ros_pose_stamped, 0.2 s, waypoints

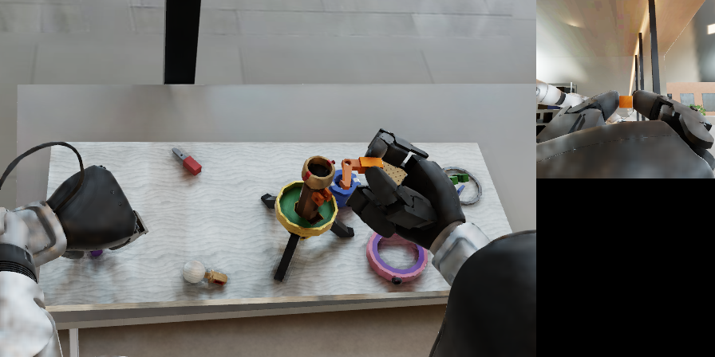R 297 -10 249, -2 82 57, 100 3 -1, 12, tips -18 90 121, -16 110 113, -53 60 56. L 315 270 74, 32 12 -94, 32 -95 -1, 25, tips 2 66 127, 2 97 130, 42 40 58. Camera -135 202 780, 61 -16 -78, -8 -99 14
right_pose: {position: {x: 0.2973, y: -0.0103, z: 0.2491}, orientation: {x: -0.328, y: -0.329, z: -0.615, w: 0.638}}
right_gripper: {position: 0.0115}
right_thumb: {thumb_x: -0.0181, thumb_y: 0.0905, thumb_z: 0.1210}
right_index: {index_x: -0.0164, index_y: 0.1095, index_z: 0.1135}
right_middle: {middle_x: -0.0534, middle_y: 0.0599, middle_z: 0.0565}
left_pose: {position: {x: 0.3150, y: 0.2696, z: 0.0743}, orientation: {x: -0.972, y: -0.158, z: -0.172, w: 0.033}}
left_gripper: {position: 0.0247}
left_thumb: {thumb_x: 0.0022, thumb_y: 0.0655, thumb_z: 0.1274}
left_index: {index_x: 0.0016, index_y: 0.0974, index_z: 0.1304}
left_middle: {middle_x: 0.0423, middle_y: 0.0404, middle_z: 0.0584}

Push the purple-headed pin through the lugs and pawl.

right_pose: {position: {x: 0.2974, y: -0.0102, z: 0.2490}, orientation: {x: -0.328, y: -0.328, z: -0.615, w: 0.637}}
right_gripper: {position: 0.0000}
right_thumb: {thumb_x: -0.0181, thumb_y: 0.0903, thumb_z: 0.1210}
right_index: {index_x: -0.0164, index_y: 0.1096, index_z: 0.1135}
right_middle: {middle_x: -0.0533, middle_y: 0.0599, middle_z: 0.0564}
left_pose: {position: {x: 0.3131, y: 0.2686, z: 0.0683}, orientation: {x: -0.974, y: -0.149, z: -0.166, w: 0.037}}
left_gripper: {position: 0.0301}
left_thumb: {thumb_x: 0.0021, thumb_y: 0.0664, thumb_z: 0.1272}
left_index: {index_x: 0.0015, index_y: 0.0973, index_z: 0.1304}
